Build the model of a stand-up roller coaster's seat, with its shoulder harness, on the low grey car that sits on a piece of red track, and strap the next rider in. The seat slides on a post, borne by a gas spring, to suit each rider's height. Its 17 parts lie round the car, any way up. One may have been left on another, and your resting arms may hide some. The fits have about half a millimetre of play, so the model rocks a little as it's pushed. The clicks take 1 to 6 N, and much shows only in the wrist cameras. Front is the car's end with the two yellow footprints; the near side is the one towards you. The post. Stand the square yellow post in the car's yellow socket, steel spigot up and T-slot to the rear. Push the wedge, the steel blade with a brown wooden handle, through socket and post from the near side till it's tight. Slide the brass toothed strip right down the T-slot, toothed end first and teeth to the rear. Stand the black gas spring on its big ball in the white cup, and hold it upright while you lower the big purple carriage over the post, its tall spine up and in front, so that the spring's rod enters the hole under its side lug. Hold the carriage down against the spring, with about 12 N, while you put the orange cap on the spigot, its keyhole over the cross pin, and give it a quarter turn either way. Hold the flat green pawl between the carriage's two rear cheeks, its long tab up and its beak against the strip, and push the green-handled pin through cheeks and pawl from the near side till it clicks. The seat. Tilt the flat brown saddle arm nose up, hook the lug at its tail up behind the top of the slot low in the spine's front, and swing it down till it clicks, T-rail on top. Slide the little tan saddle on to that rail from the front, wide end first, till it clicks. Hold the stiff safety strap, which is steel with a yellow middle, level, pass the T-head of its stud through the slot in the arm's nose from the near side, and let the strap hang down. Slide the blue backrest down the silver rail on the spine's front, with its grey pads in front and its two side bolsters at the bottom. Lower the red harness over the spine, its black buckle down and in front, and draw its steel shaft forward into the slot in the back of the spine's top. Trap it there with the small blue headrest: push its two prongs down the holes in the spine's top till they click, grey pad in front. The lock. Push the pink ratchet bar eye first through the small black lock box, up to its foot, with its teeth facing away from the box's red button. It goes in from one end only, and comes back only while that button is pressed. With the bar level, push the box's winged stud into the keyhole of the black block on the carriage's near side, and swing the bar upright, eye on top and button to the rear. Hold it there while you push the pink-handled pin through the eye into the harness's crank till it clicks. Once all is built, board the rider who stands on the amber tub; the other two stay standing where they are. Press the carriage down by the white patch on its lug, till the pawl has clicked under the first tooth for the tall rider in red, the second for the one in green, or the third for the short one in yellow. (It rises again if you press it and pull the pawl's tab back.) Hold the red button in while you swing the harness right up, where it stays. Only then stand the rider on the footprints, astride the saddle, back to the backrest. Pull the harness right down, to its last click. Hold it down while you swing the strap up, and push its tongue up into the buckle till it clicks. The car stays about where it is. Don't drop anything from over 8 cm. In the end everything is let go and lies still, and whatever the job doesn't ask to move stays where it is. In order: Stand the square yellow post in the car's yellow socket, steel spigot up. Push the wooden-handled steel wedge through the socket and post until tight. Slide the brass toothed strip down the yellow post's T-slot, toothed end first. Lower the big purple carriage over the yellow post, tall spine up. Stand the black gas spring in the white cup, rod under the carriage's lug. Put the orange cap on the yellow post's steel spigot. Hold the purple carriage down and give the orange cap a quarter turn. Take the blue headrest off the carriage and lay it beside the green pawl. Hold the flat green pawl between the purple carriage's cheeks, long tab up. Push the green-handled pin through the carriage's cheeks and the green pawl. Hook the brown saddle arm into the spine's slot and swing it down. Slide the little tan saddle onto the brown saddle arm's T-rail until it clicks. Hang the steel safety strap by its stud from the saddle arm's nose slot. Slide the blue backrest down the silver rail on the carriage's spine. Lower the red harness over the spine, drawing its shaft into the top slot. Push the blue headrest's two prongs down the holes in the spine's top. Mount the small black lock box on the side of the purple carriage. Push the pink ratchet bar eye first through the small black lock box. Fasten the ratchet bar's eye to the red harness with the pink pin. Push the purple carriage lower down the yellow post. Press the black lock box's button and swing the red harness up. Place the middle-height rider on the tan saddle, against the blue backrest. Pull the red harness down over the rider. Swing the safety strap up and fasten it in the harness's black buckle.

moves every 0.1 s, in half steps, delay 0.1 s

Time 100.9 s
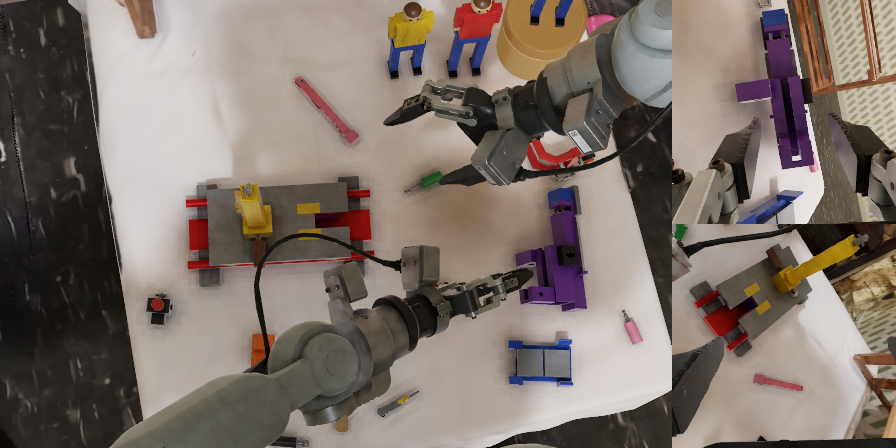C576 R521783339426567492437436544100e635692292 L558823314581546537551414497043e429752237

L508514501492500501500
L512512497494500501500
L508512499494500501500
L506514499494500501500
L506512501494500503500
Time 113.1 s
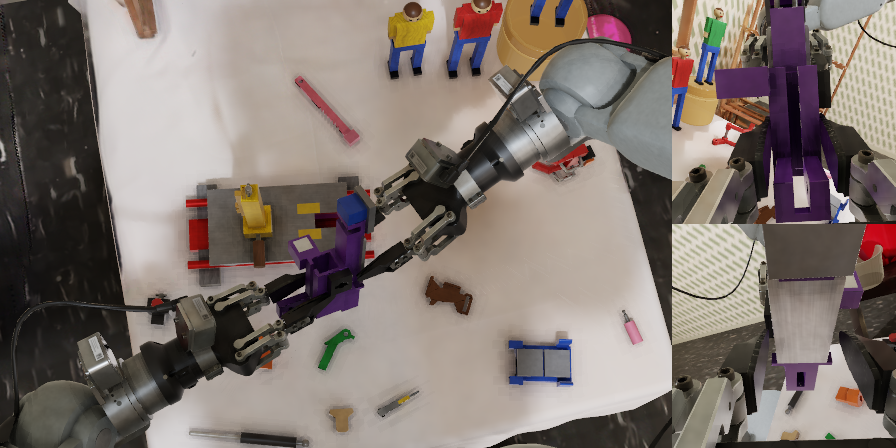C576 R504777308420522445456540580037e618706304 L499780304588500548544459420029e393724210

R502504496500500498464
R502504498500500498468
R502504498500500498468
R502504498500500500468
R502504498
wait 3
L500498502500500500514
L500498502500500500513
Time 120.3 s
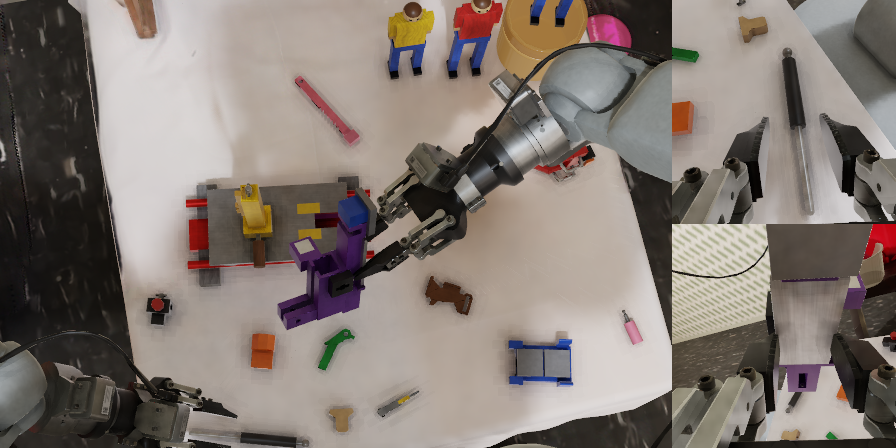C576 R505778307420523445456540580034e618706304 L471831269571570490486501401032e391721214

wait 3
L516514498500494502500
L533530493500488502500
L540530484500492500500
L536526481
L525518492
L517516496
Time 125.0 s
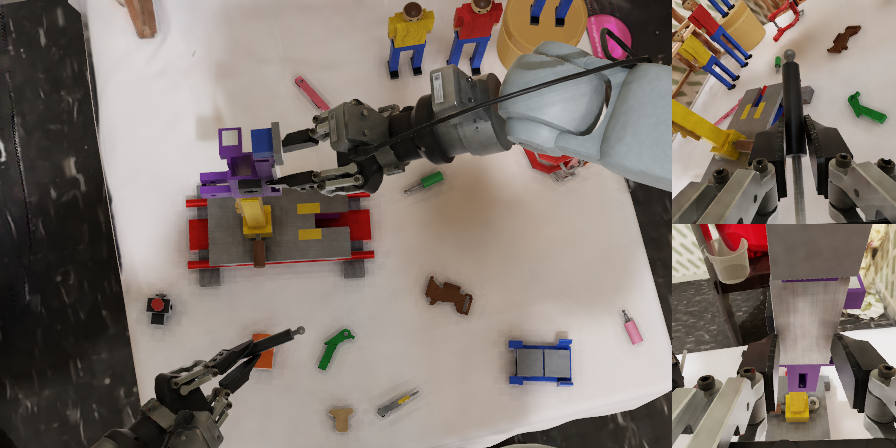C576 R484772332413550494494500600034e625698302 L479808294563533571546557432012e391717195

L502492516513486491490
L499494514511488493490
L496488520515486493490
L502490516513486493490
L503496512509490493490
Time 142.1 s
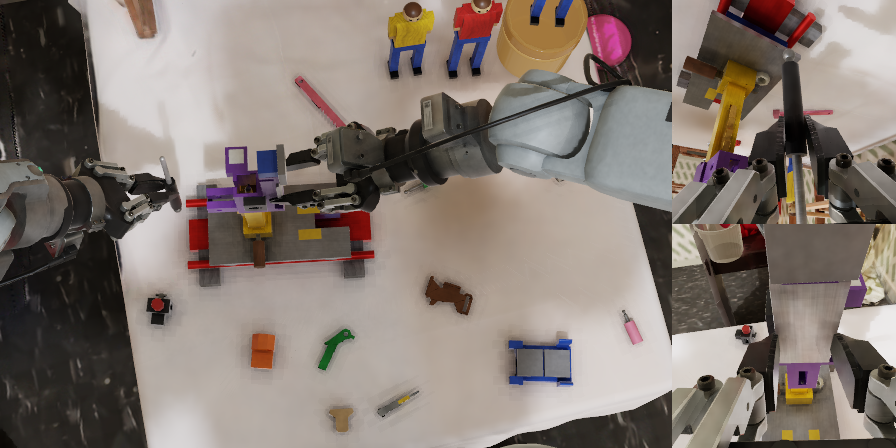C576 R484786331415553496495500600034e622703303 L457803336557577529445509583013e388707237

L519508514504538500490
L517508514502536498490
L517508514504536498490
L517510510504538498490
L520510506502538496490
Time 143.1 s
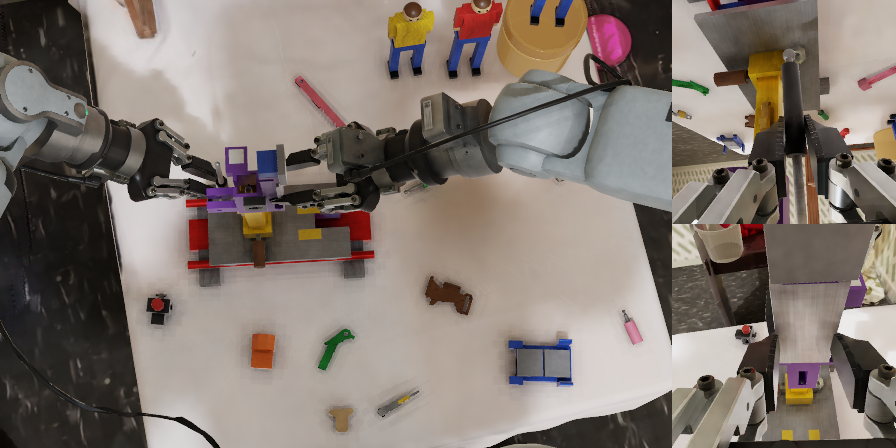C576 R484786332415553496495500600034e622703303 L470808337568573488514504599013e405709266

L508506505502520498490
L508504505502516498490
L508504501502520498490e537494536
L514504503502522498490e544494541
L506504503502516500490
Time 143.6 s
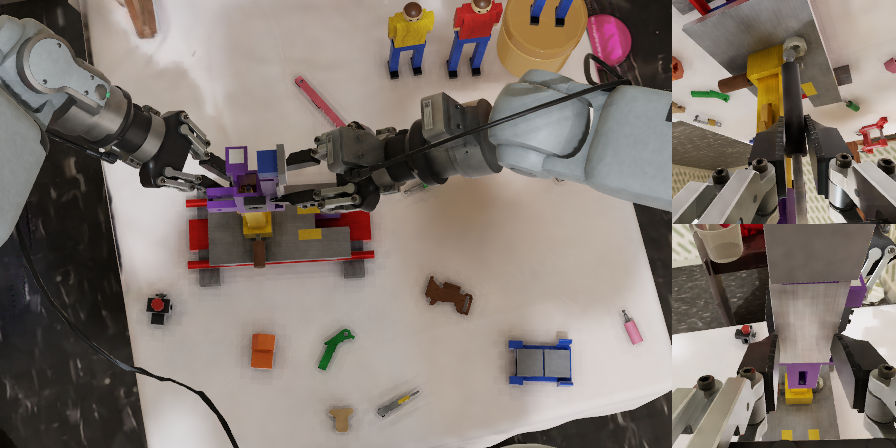C576 R484786332415553496495500600034e622703303 L474809337565571475534502594013e415709276

L504504504502514500490
L506504501502518498490
L512504501500516498490
L504504502500506500490
L498502504
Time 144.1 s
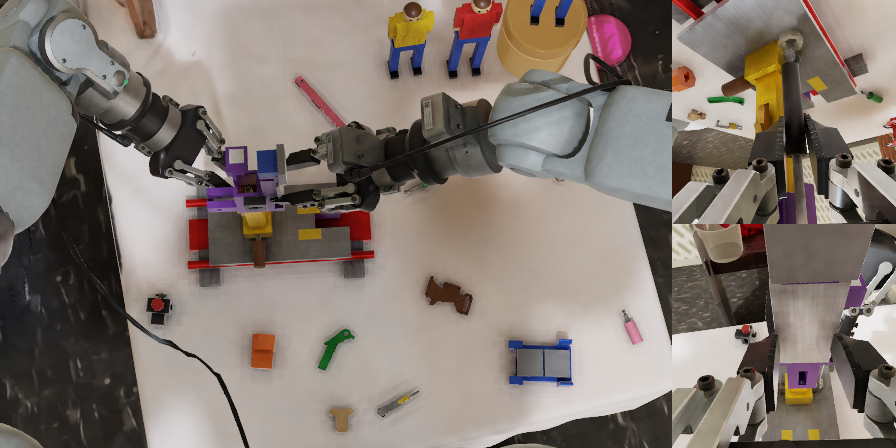C576 R484786332415553496495500600034e622703303 L476810337562571468545501589013e423710282

hold
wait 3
L500504500
L500506500
L498508500
L498510500498500500490
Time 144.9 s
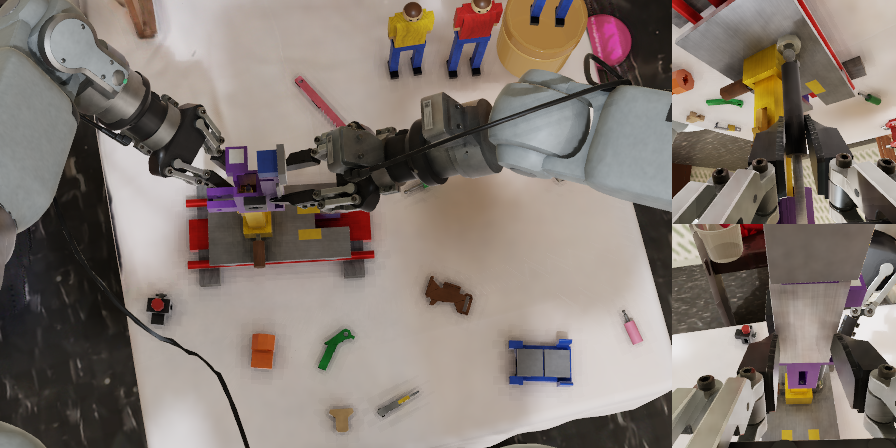C576 R484786332415553496495500600034e622703303 L475811337563571468545501589013e424711282

L500510500e521508508
L500510502
L498506500
hold
hold
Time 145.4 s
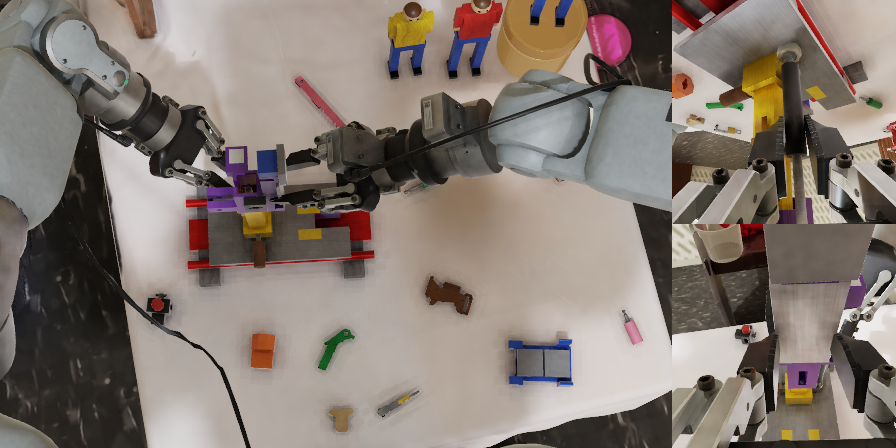C576 R484786332415553496495500600034e621703303 L475812338563571468545501589013e427712283

hold
R500510500
R500520500
R500518498
R500518498
R500518498
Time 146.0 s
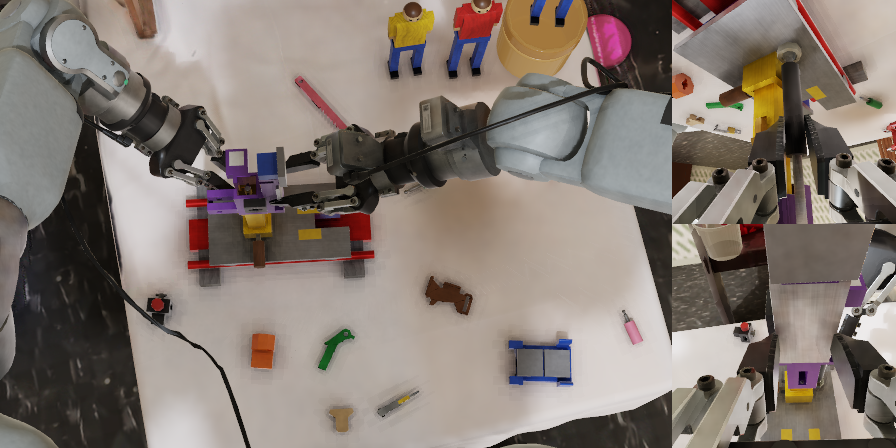C576 R484788332415553496495499600034e621704303 L475812338563571468545501589013e427712283

R502514498
R502514498
R502514498
R500514500
R500514500
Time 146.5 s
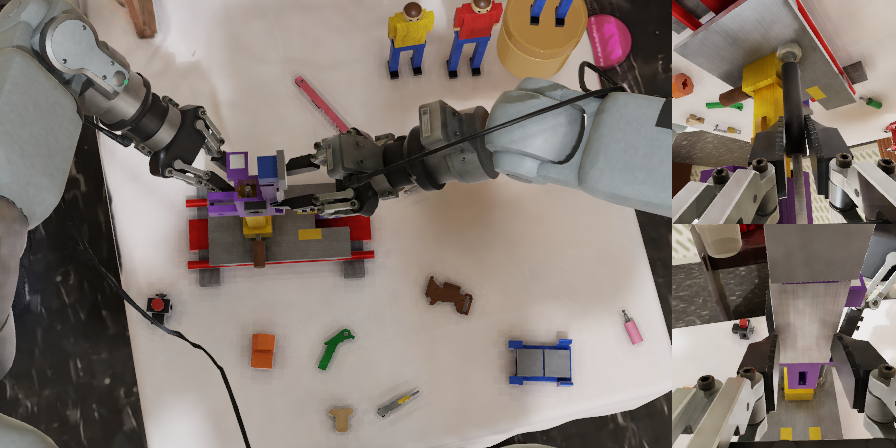C576 R484791332415553496495499600034e620706303 L475812338563571468545501589013e427712283

R500514498
R502518498
R502516498
R502514498
R502510498
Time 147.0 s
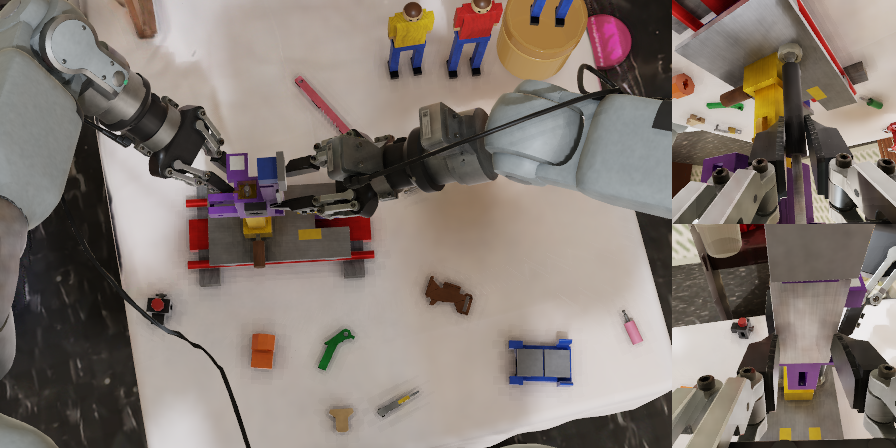C576 R484793332415553496495499600034e619706303 L475812337563571468545501589012e427712283

R502506498
R502504498
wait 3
R500500500 L500500500498500498514
R500498502 L500500500498500498507
R500498502500500500520 L487486507
R500498502500500500520 L477470514
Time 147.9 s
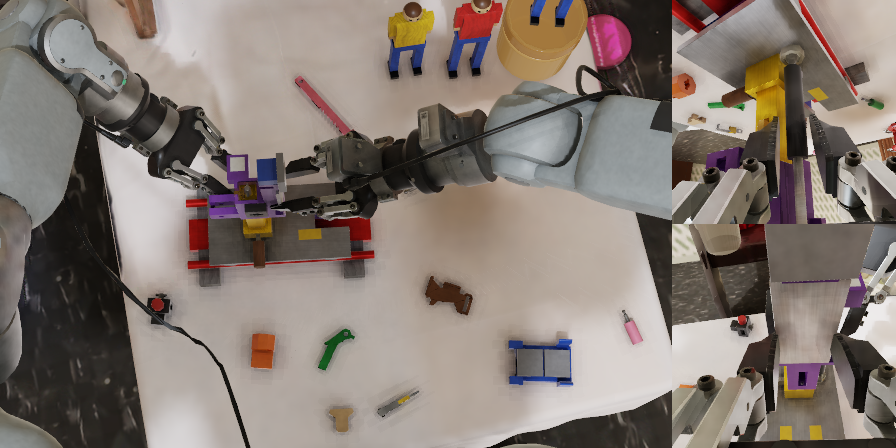C576 R484793332415553497496499600034e619706303 L474812337563570467545502589019e427712283

R500498500500500500517 L481474514
R518486502500500500506 L478474518
R536474502 L474470516
R534476505 L483476514
R518482502 L485494505
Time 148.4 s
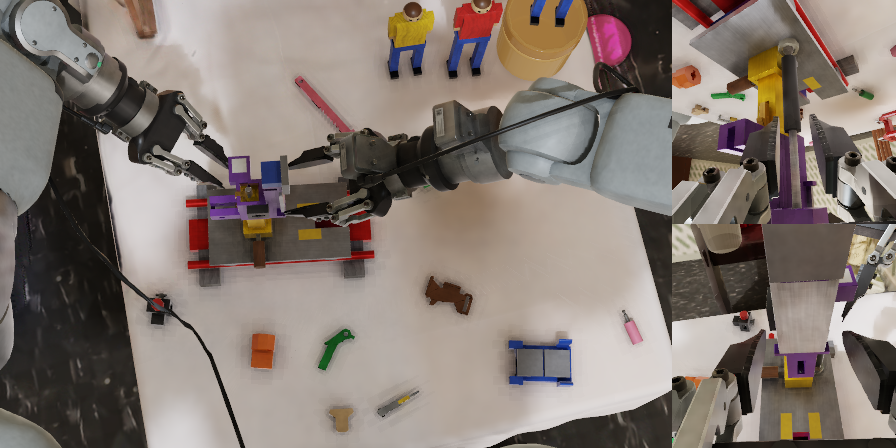C576 R490791332416554497496499600052e622704301 L469805341563570468544501590019e427709284

R508486499
R510486501
R512486501
R512486501 L502496502
R506488503 L502496502
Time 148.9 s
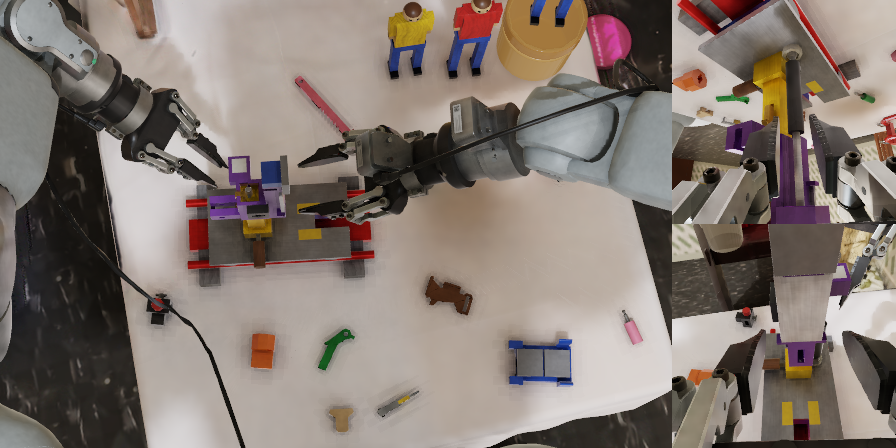C576 R493789332416554497496500600052e625702300 L469806340563570467545502589019e427708285

R500492502
R496494502
R498494502
R498494502
R498494502
R498494502
hold
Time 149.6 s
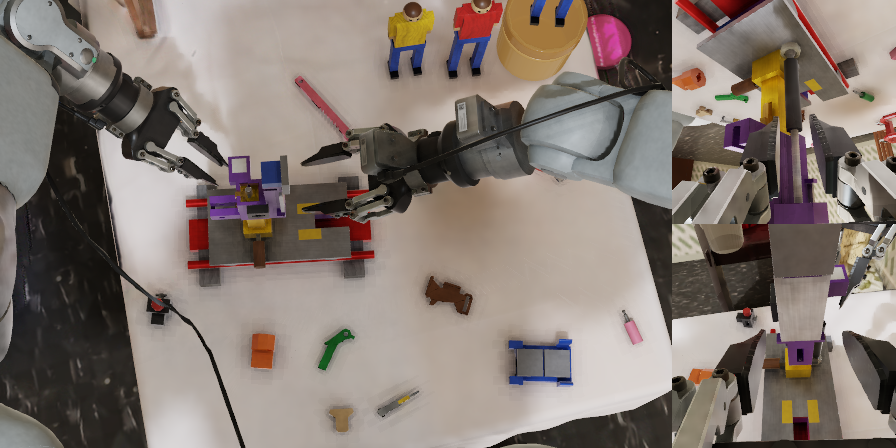C576 R493788332415553496496500600052e626701299 L469805340563570467545502589019e427708285

hold
hold
hold
R507500489506492497500 L496496522500488502520
R516502477511482491500 L490492543498476502520
R513510465514476485500 L483468530496468504534
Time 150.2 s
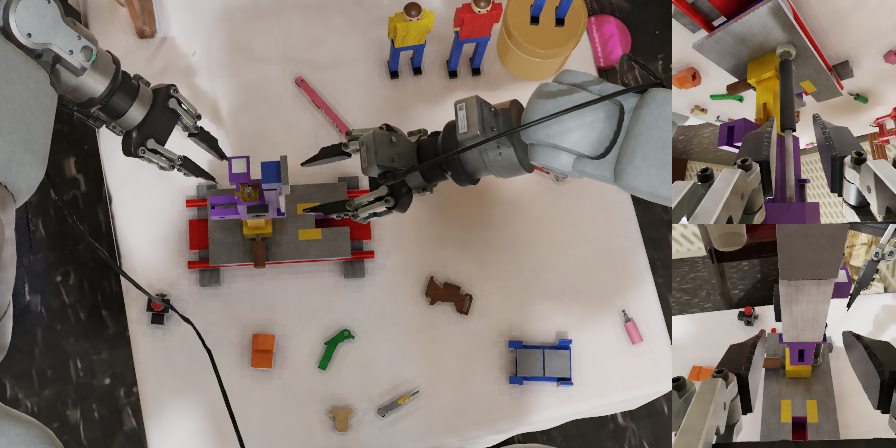C576 R494788330417555493489496599052e625701300 L468804344565570471538502593034e423705283

R508518459516472481500 L481450506494462503524
R499522454518472484500 L479442468492466501535
R494522457518472484500 L489446447490470499524
R497516470509482489500 L501466454492484499515e436452453
R493514473509482489496 L493470453492482499524e446456452
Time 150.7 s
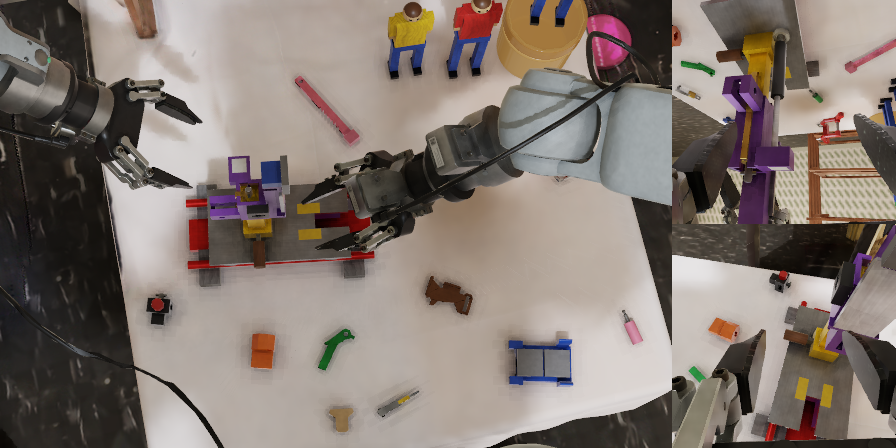C576 R494792321427567485468486594052e623698303 L463794342570570487509509599075e404696272

R495526467514478485500 L483468448488474501521
R491516471509482491500e483506512 L478478454490480499515
R495518473509482489500 L482480456490480497508
R495526473516478485500 L479476450488472499500
R488518475511482489500 L474482459490480499500
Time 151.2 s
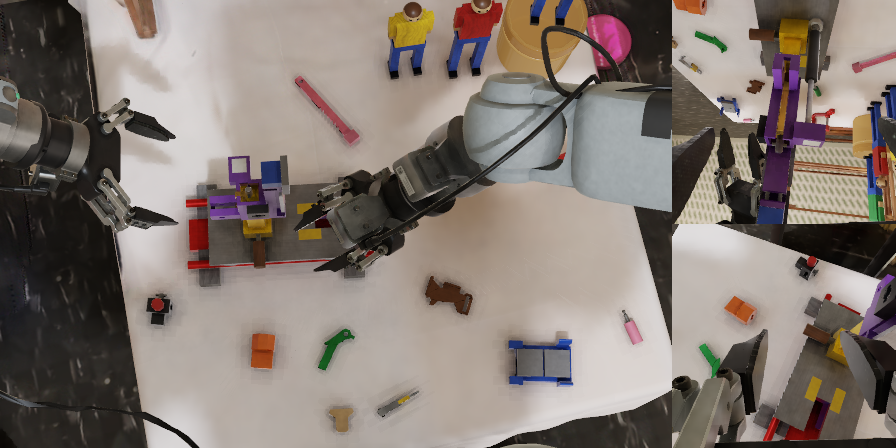C576 R493797314439577481449480583049e617698308 L457787331572569498485519597099e392688257

R491518473509482489500 L478482458490482497500
R495528471514476485500 L473480451486474497500
R492520475511482489500 L470488461490478499500
R492522477511482489500 L470492461488480497500
R492530475514478485500 L467486452484474494500
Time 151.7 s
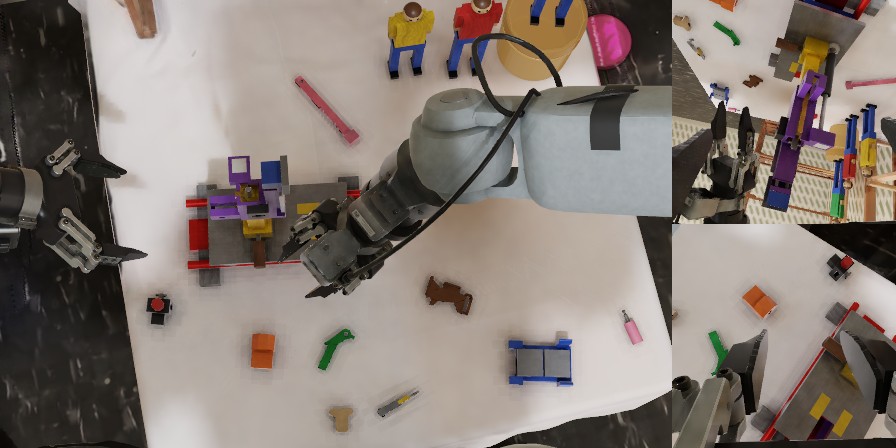C576 R491802309450584480434478572049e608698314 L451783322574567504469528591100e384684241

R490520477509482489500 L464494462488478499500
R492522481511482489500 L473496469490484499500
R492534479516476483500e446510521 L477492470490482497500
R483536468518470482500e427512525 L478498478494486499500
R483538470518472484500 L493502489
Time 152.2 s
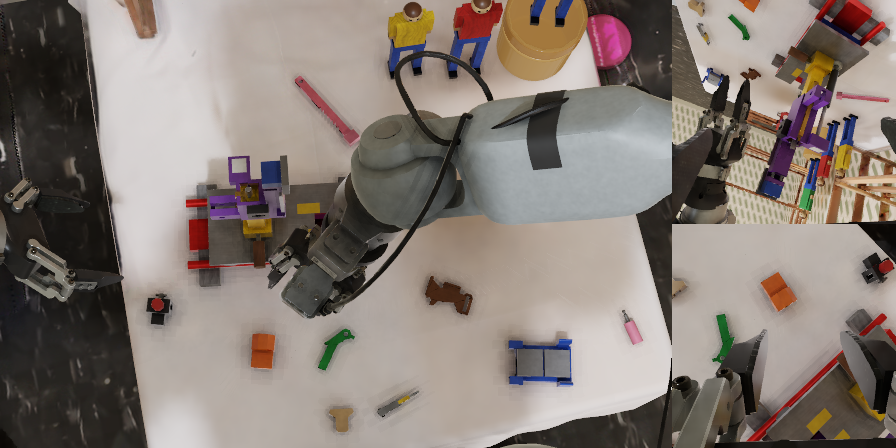C576 R487809302465592482418479553049e594699319 L442781314573567512454536581100e380682231

R486542475518472482500 L506500497
R488542481518472482500
R483542484518472482500
R487542489518474484495
R492528495511482489500
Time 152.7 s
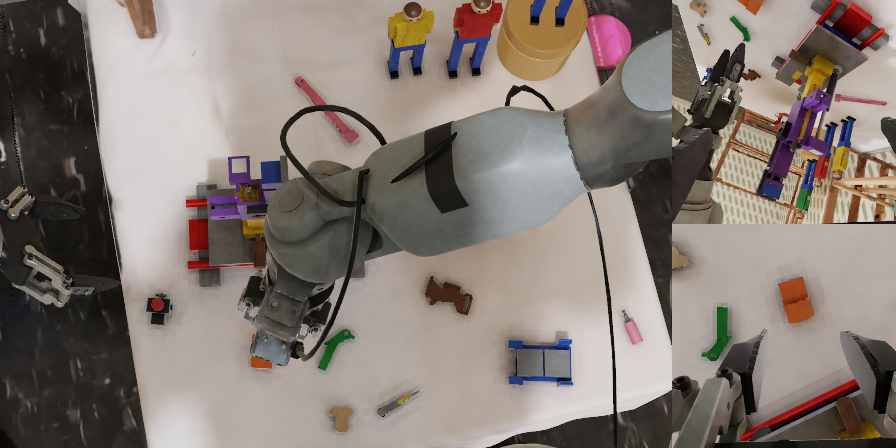C576 R482818296483598490405486527048e574701323 L443781314574567511454537581100e380682229

R498526500509486489500
R493526505511486489500e458516494
R490524499509486491500e461522492
R492522495507490495500
R496514500504494496500
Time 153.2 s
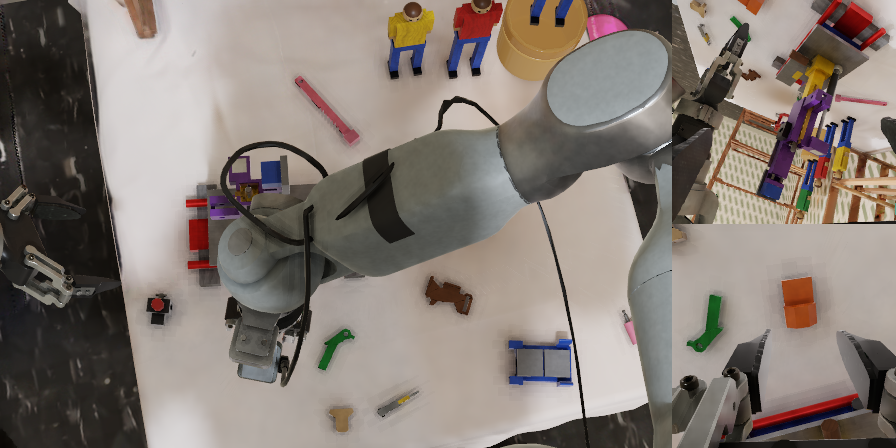C576 R480823296491600496401492515045e562703323 L443781314573567511454537581100e380682229

R500514498503494494500
R500516502505492494500e487522491
R496518500507490495500e485528488
R495518493505492494500
R494510495502494496500
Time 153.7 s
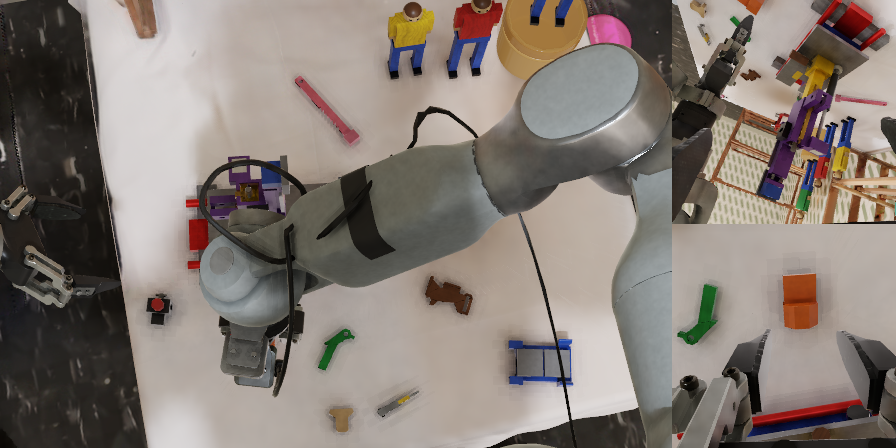C576 R480826296496600500400496508045e558706321 L443781314573567511454537581100e380682229

R500506500
R504506502e506512497
R502504500e508512497
R500504498
hold
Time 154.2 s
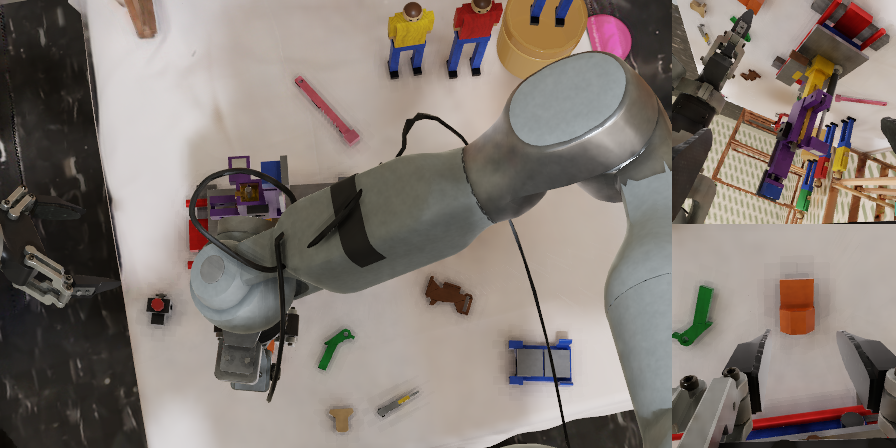C576 R479827296497600500400497507045e556708321 L443781314573567511454537581100e380682229

hold
hold
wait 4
R502518498508500499500
R504538496517500496500
R505548490513500495500
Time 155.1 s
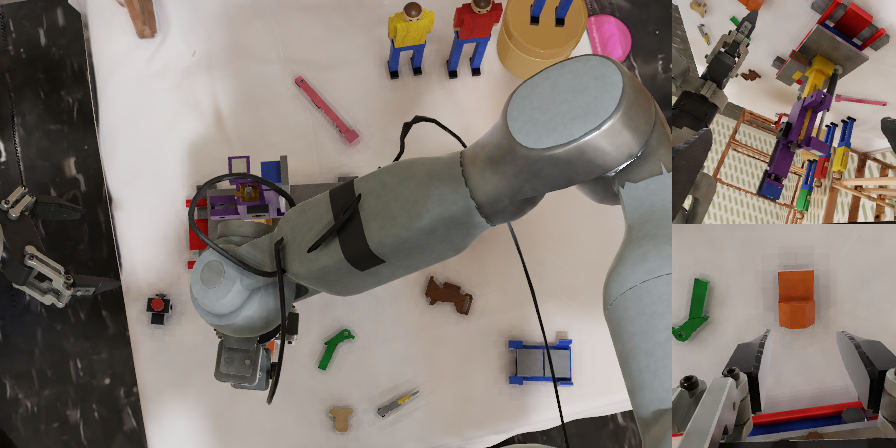C576 R480830297498600506400498507045e556710319 L443781314573567511454537581100e380682229

R503544492506500497500e498550476
R504532504e514548479
R501524494
R498512498500500502460
R498504502500500502460
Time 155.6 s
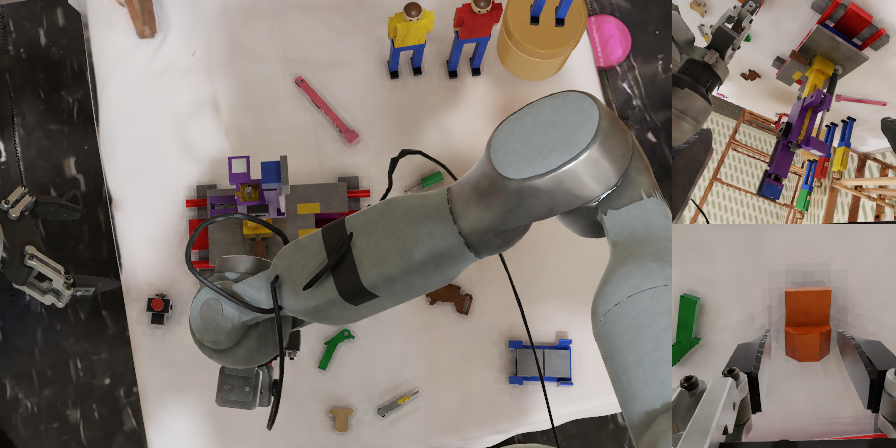C576 R480838296499600509400499507033e554717316 L443781314573567511454537581100e380682229

R500500500500500500468
R500500500500500500474
R500500498500500500474
R500500498500500500474
R500478500
R500458500
R496446502e521494506
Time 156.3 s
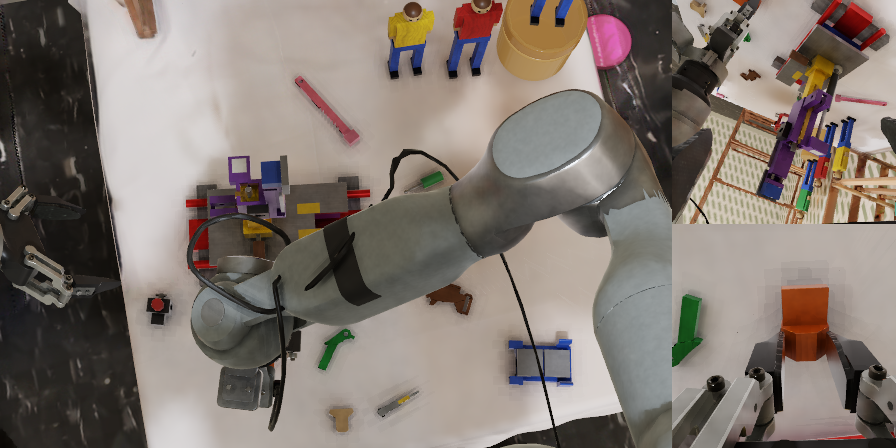C576 R481835296500600509400499507028e555717316 L443781314573567511454537581100e380682229

R496448502e524500502
R494470495
R496490498
hold
hold
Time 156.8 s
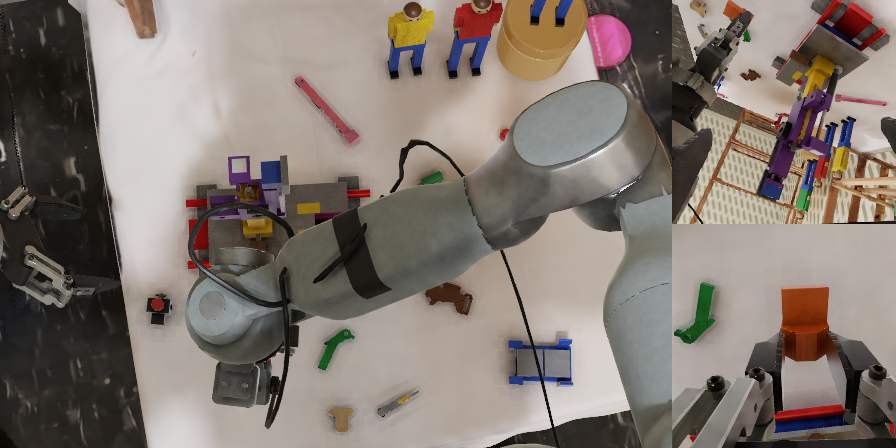C576 R480828296499600509400499507028e561716317 L443781314573567511454537581100e380682229

R500488502499508508490 L499494506495492491495
R502480502496518518490 L501488512492486483495
R506474501492524523490 L500490516488480477490
R509472493489526527490 L506490519486476475493
R511468493491528529490e609530473 L511500509486476475489
R513470491489528527490e610532463 L518508502487476473493
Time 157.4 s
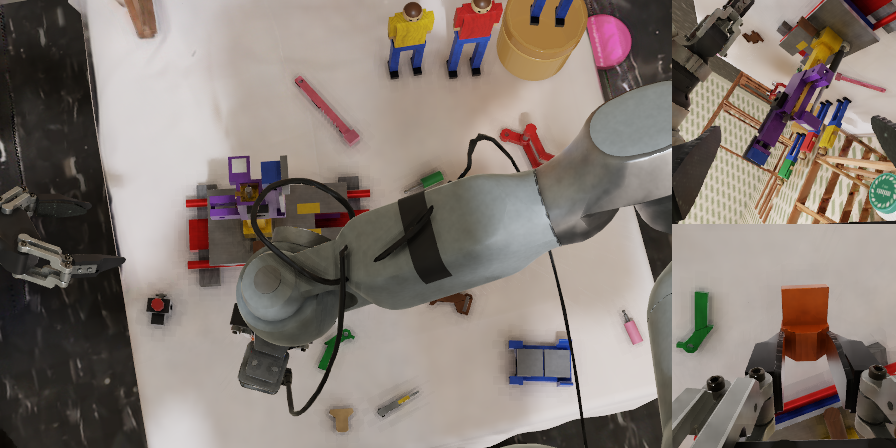C576 R482822298481598506406480528028e578718315 L445777318583552520450554568089e380685229

R511472491489528527490 L519516492487476473490
R511470495491528529490 L517520488486476475493
R515470495491526529490 L515520487486476475489
R517472494489526527490 L517520486487476473492
R515472495489528527490e587520432 L516520485484476474488
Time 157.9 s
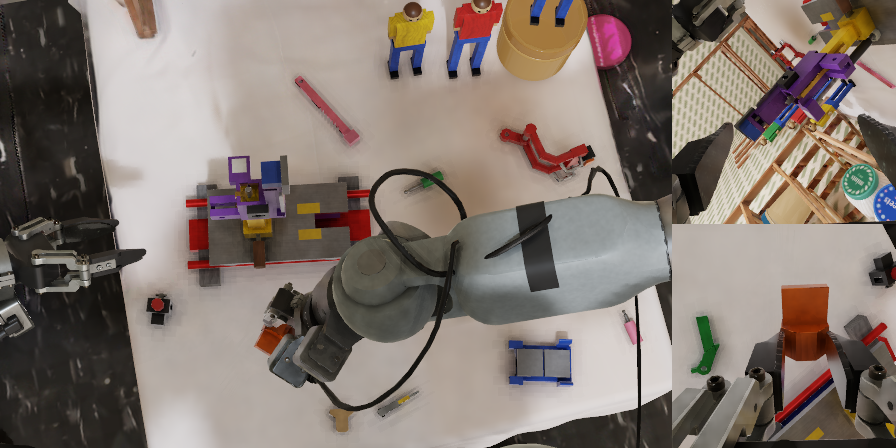C576 R485815298458591506423461551028e603722304 L451780316588533533453573550074e381691226

R515472495489528527490e584518426 L514522483484476476491
R517474496489528527490 L516518483480478476489
R516474498491528529490 L520520480476480476492
R518474498491528527490 L520520482474482477489
R520476496489526527490 L522520480474484477492
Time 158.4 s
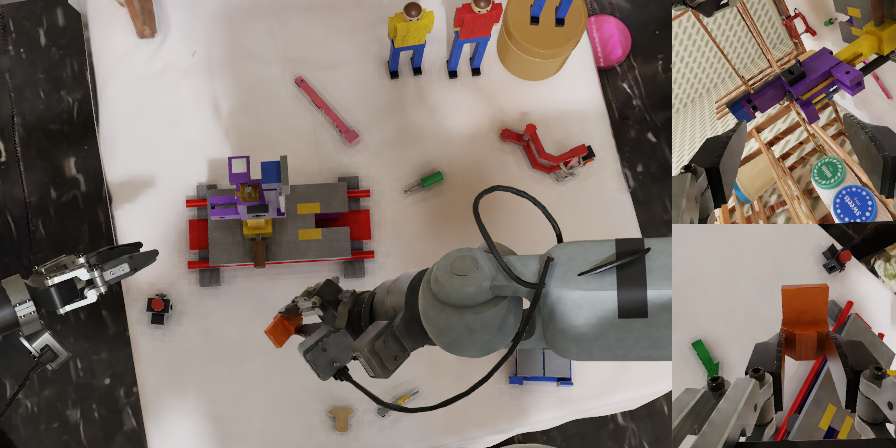C576 R489809298440579513451450571028e622723288 L454784313586522546462589527059e381695223

R516474500491526527490 L522518482474482477490
R520478502491528527490 L522520482474482477494
R518476498489528527490 L524518480474484475490
R522480500489528525490 L522518480472484477493
R520478504491528527490 L524518480472482477489
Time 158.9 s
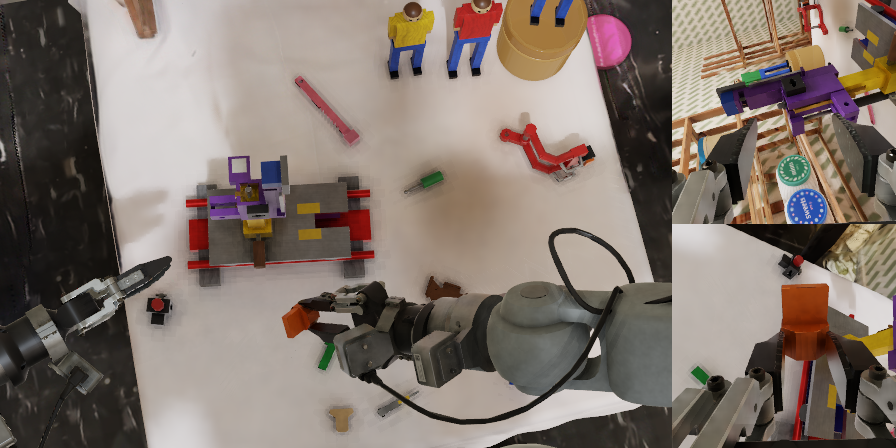C576 R493802300426563524483448584028e634720275 L458787310581517556480598500045e382699222

R522480504491528527490 L524516480474482475492
R521484508489526525490 L522518478474484477488
R521488514489526525490 L522518480474484477492
R508502519491528527490e500524460 L524514482474486475489
R498518518491528525490e488544459 L524518480472488475492
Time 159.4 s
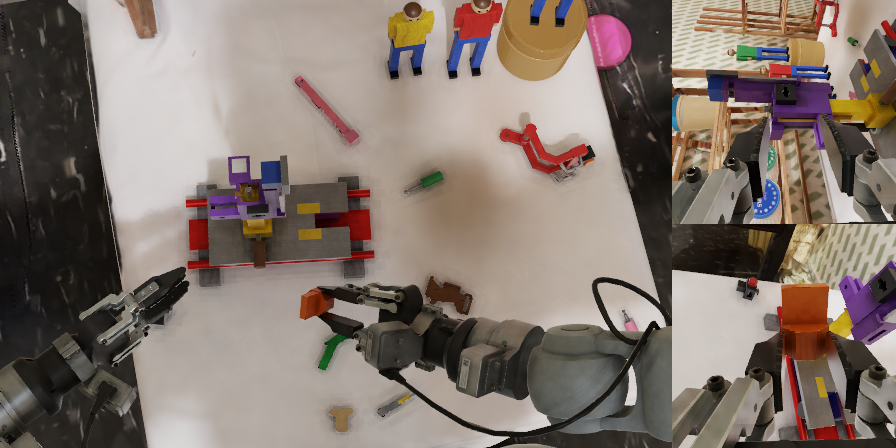C576 R497797304420545539517454587028e638720267 L462790307575514565502597476030e383702220

R493524511490526521490 L524516482472488475491
R493522509492522519490 L524516482473488473495
R496514504497510512490 L526516480473490473500
R502510500 L526516480472490475500
L524514482472490475500
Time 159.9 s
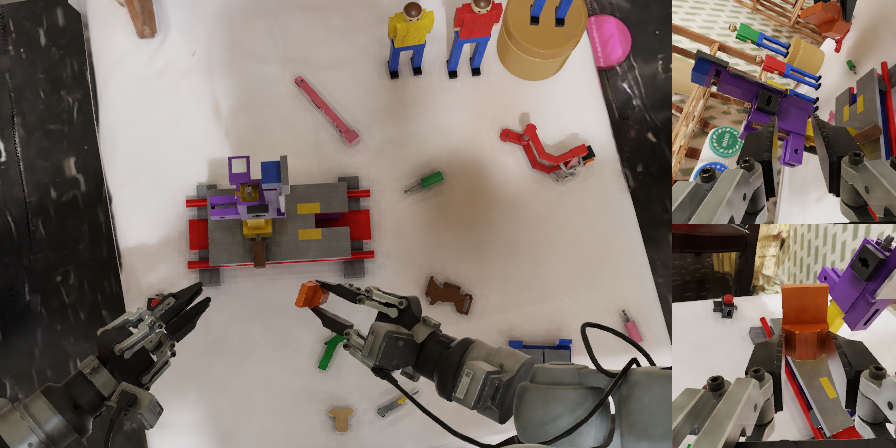C576 R496800305421537548535462586028e635727261 L467794304571514569527585455022e384705220

L526512482473490473500
L526512482473490473500
L528512483473490473500
L528512483474490475500
L528510483474490475500
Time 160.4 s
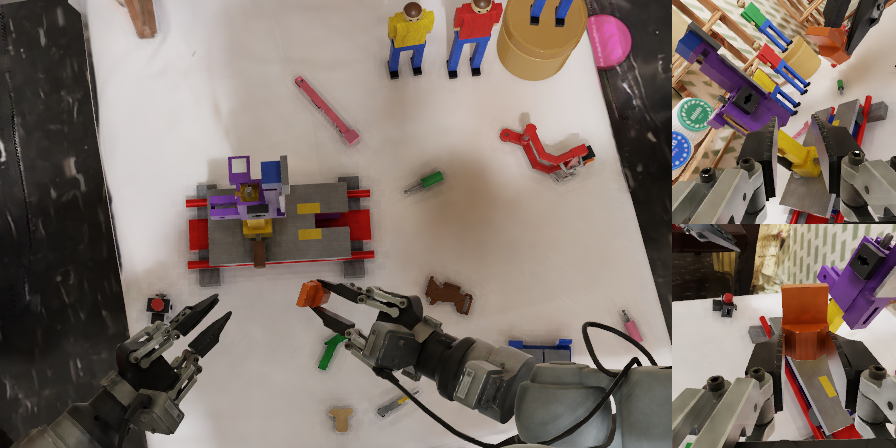C576 R496800305421537548535462586028e635727261 L472796301567515573550564441022e385708220

L528508483473490473500
L530508485475490471500
L530506485479488470500
L530506485479488470500e513528493
L530506485479488470500e513528491
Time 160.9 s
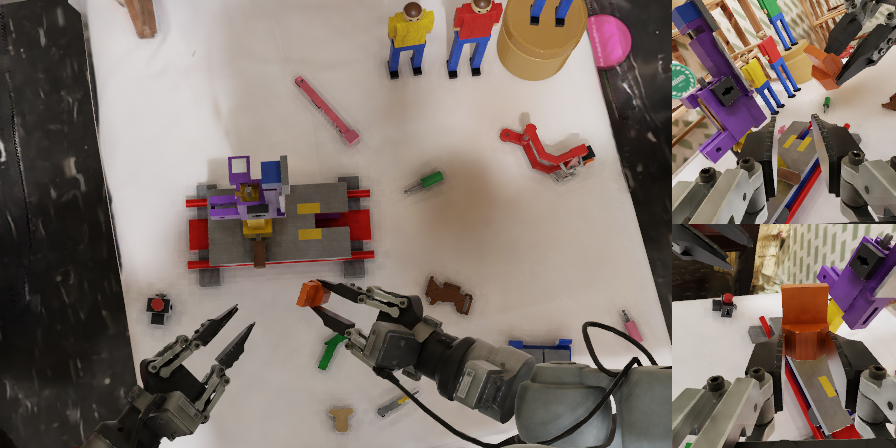C576 R496800305421537548535462586028e635727261 L478798298563514577569535437022e387712220

L529502489481488468500
L531498491481488468500
L529498491479488470500
L523492494481484468500
L518490500483484470500
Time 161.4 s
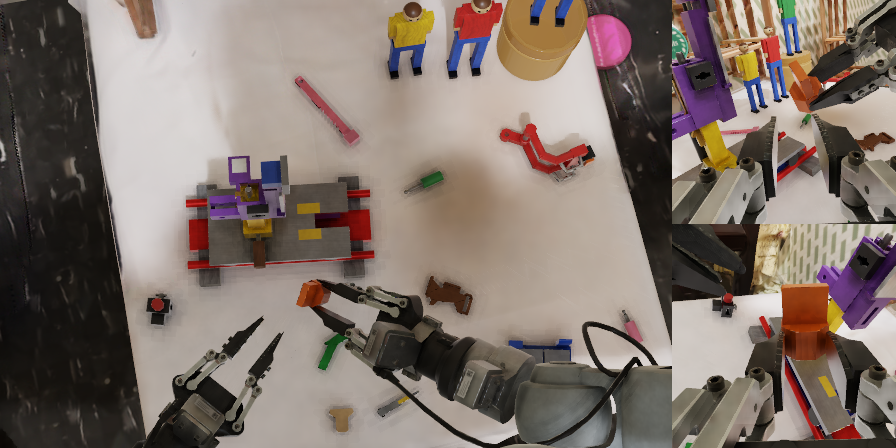C576 R496800305421537548535462586028e635727261 L485797296558511581581503441022e390720211

L510494501488488481500
L512492501491492485500
L512492501490492483500
L516492500488492481500
L512494501491494487500
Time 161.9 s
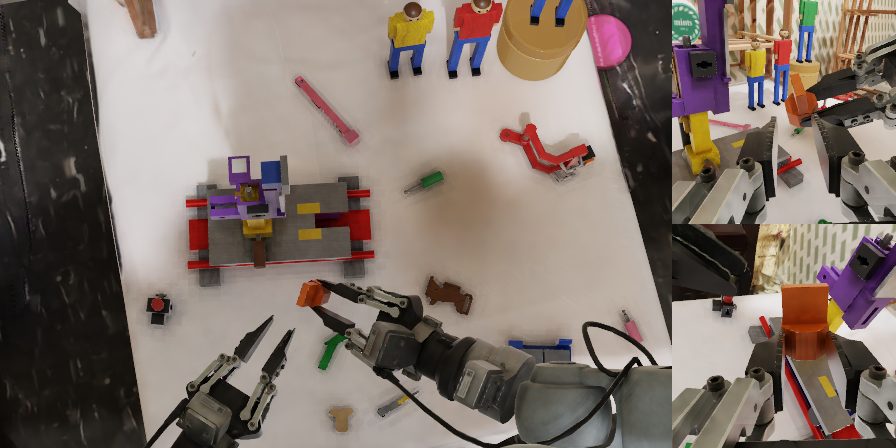C576 R496800305421537548535462586028e635727261 L488796296553511584585483449022e394724201

L512492501493494487500
L512492501490494483500e513512473
L512494499491496485500e515512471
L504498500497496494500
hold
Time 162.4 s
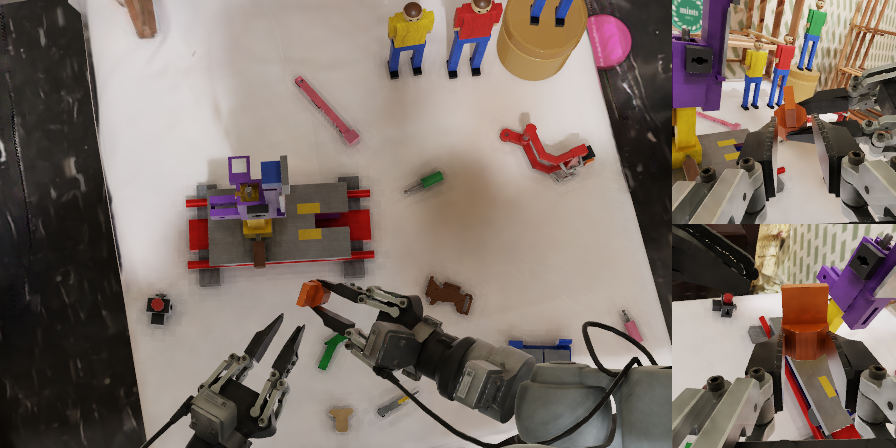C576 R496800305421537548535462586028e635727261 L490794297551510586584472454022e396726198

hold
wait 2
L507502511
L510504521
L510502525500498502500
L504502522e516516483
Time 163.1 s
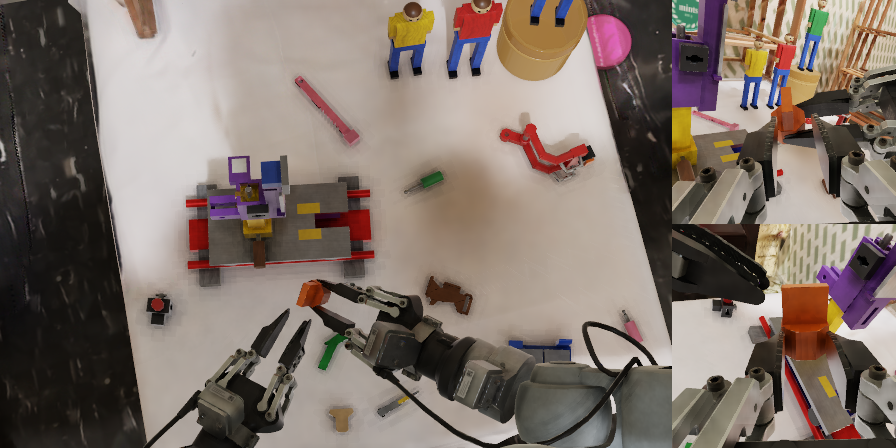C576 R496800305421537548535462586028e635727261 L492795299550511586585472455022e398728197

L505500513e516514476
L503500510
L505504511
L507502515
L505504515e518514484
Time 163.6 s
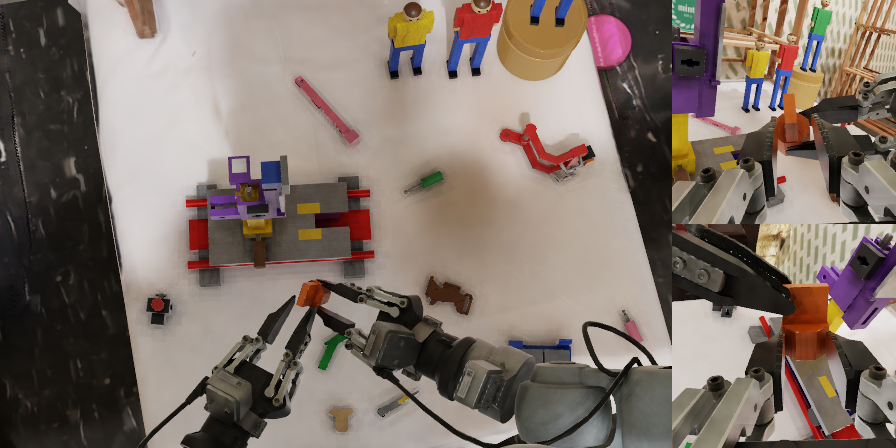C576 R496800305421537548535462586028e635727261 L494795302550511586585472455022e400731195

L501502510e518512478
L496504504500498500479
L496506500500500500479
L498504500500500500487
L500504500500500502494
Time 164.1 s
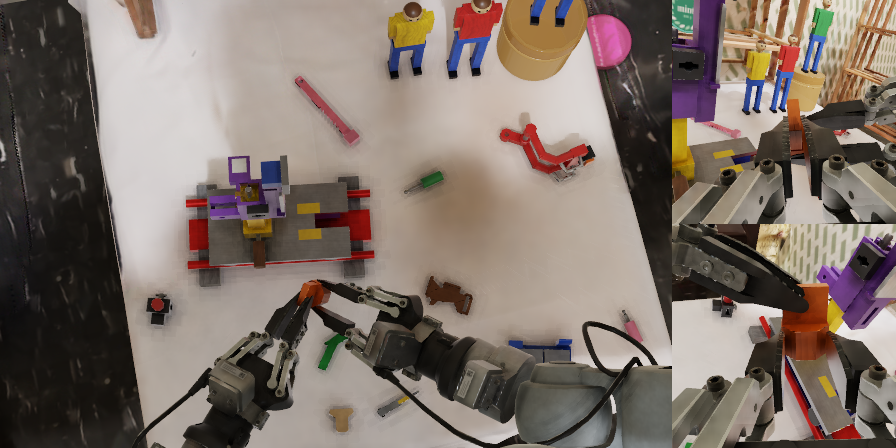C576 R496800305421537548535462586028e635727261 L494795304549511586585472455007e402732193

L500504500500500502494
L500502498500500500494
L498502500
L500502500
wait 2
R500500500498500500514
R500500500498500500514
R498498500500500500512
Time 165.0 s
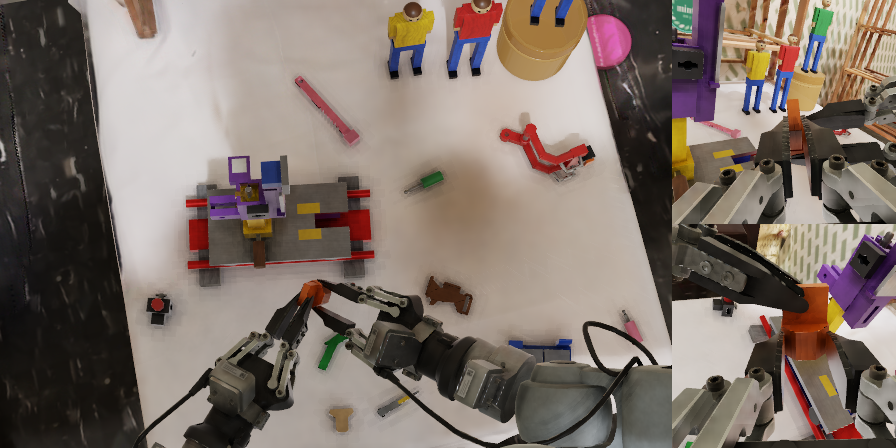C576 R496800305421537548535462586036e635727261 L494795304549511586585473455007e402733193

R500502500
hold
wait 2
R515494491
R526488484
R528488481
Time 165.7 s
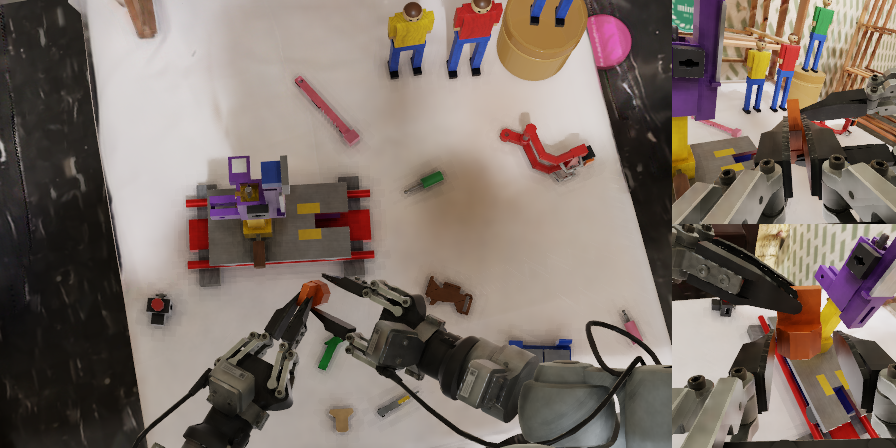C576 R498799305421537549535462586040e636725261 L494795304549511586585473455007e402733193

R516490483
R514492485
R512492485
R514494485
R511494487
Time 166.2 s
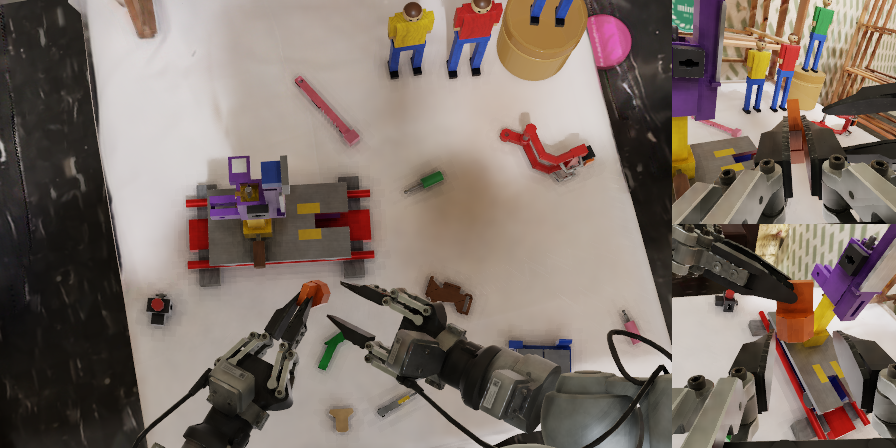C576 R502797302421537548535462586040e640721260 L494795304549511586585473455007e402733193

R511496487
R511496487
R509496489
R505496492
R501498494
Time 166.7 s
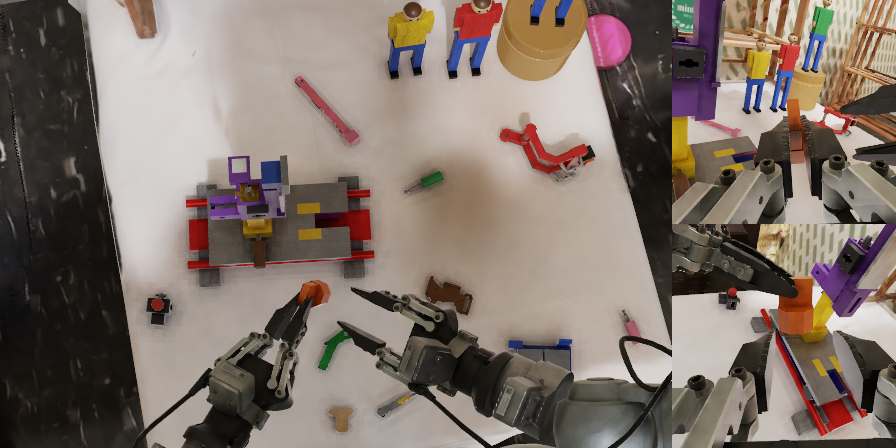C576 R504796301421537548535462586040e641718260 L494795304549511586585473455007e402733193

R500500496
R500500496
R500500496
R500500496
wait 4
R511484513497492492492 L498480500499510506494
R521468528494484483492 L496460502499522510494
